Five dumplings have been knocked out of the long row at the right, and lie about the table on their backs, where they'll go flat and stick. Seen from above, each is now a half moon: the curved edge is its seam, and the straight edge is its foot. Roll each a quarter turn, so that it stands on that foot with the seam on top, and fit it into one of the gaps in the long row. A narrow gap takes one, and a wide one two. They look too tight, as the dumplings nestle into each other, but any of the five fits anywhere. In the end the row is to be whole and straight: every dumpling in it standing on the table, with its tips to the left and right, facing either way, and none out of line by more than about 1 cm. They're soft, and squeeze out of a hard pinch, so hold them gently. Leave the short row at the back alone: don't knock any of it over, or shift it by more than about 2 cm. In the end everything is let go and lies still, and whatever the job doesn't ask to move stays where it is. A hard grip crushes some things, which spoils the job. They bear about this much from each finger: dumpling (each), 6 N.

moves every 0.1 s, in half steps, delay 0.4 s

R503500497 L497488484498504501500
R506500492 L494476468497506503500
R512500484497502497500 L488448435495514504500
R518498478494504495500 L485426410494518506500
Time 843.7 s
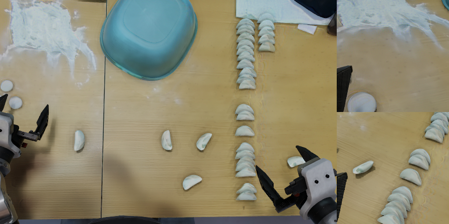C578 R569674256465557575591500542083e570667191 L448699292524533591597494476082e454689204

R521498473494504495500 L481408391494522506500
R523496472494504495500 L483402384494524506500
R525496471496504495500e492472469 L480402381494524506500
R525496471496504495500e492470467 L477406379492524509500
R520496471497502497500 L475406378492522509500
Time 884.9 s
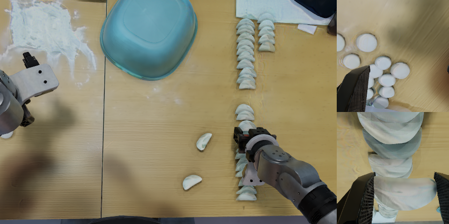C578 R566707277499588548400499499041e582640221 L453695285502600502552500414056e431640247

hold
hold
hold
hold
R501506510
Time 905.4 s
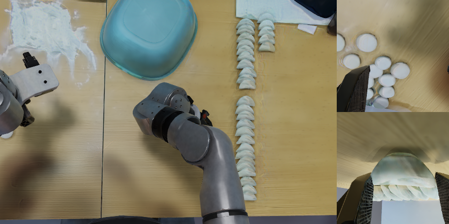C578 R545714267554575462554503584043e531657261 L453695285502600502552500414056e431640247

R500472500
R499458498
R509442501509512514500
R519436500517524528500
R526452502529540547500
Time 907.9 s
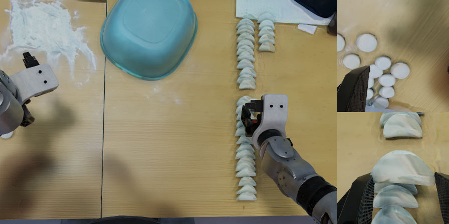C578 R570707285500571571600500500042e581638228 L453695285502600502552500414056e431640247

R499496502
hold
hold
hold
hold
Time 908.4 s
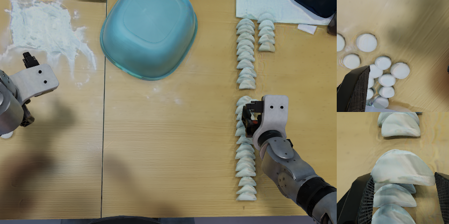C578 R570707285500570571600500500042e581639228 L453695285502600502552500414056e431640247

R502502520
R503506543
R503514558
R504518560
R507522544
R508522531
R507516515e497526503
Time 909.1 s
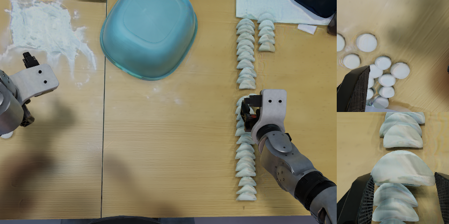C578 R569708290500570571600499501042e581640230 L453695285502600502552500414056e431640247

R503514503e500524494
R501506502
R495498506
R496502501
R497504497
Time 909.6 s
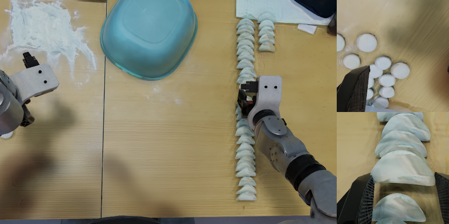C578 R570714295500571570600500500042e579646235 L453695285502600502552500414056e431640247

R498508499
R496512499
R496514501
R500516500e498522494
R500512500e500520492
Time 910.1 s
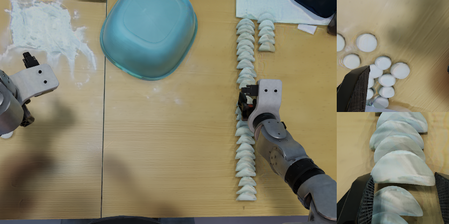C578 R570715295501570571600499500042e579649233 L453695285502600502552500414056e431640247

R500502506
R502496508499500498516
R500496506500500500516
R497498503500500500510
R497496505
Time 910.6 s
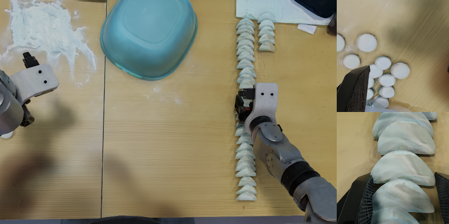C578 R570718294500570571600500500042e579652233 L453695285502600502552500414056e431640247

R497498505
R497498503
hold
hold
hold
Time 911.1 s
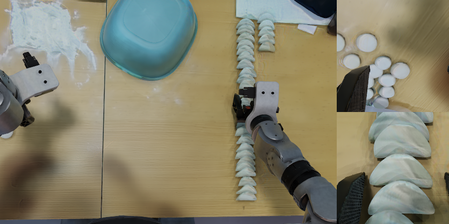C578 R570718295500571571600499500057e579652233 L453695285502600502552500414056e431640247

R502482499
R502464499
R502428493500490500526
R500404485496480501526
R505406469493458498515
R501422456489442497500
R507446448486430494500
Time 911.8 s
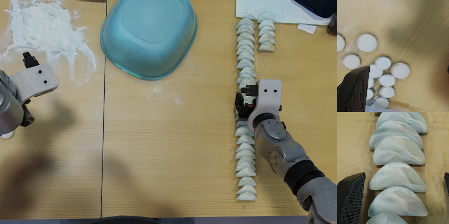C578 R571713295501570571600498501062e579648231 L453695285502600502552500414056e431640247

R513456446485426492500
R519464446486426490500
R527462444488424487500
R527460444488422489500
R530458443488420487500
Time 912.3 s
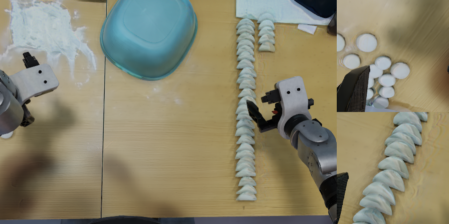C578 R573695288478573564593497536082e581633224 L453695285502600502552500414056e431640247

R532460442488422487500
R530462443488424487500
R528470454491442490500
R522476464493458492500
R514488479494478495500
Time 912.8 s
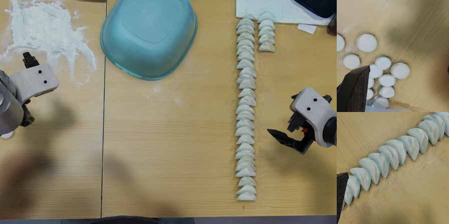C578 R579685277453580536557497582082e581631223 L453695285502600502552500414056e431640247

R509496489498490499500e502512501
R505500496
hold
R501494504
hold
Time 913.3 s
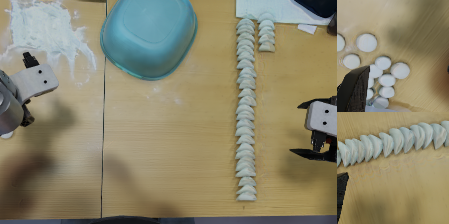C578 R583680270448585513524499597082e581634227 L453695285502600502552500414056e431640247

R501504498
R501502498
hold
hold
hold
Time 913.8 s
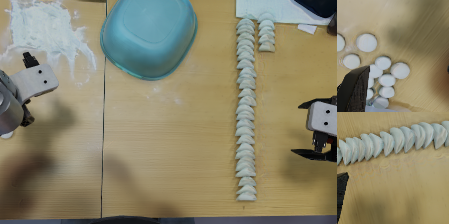C578 R583680271448584513523499597082e581635227 L453695285502600502552500414056e431640247

hold
hold
hold
hold
hold
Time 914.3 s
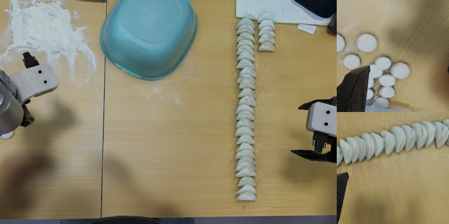C578 R583680270448584513523500597082e581635227 L453695285502600502552500414056e431640247

hold
hold
hold
hold
hold
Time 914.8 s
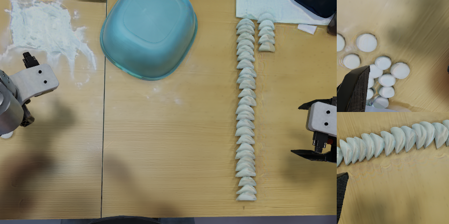C578 R583680270448584513523500597082e581635227 L453695285502600502552500414056e431640247

done
